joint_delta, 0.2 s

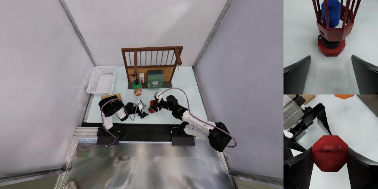R joints 41 54 23 8 -18 -7, 204 -63 150, 46 81 -36, 87 -50 -1, 57. L joints -49 110 16 77 24 7, 193 -13 39, 27 -93 -24, -96 -28 0, 84. Camera -180 7 961, 50 2 -86, 1 -100 -2

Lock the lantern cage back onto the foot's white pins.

R501517481557489504459 L500500500500500500501
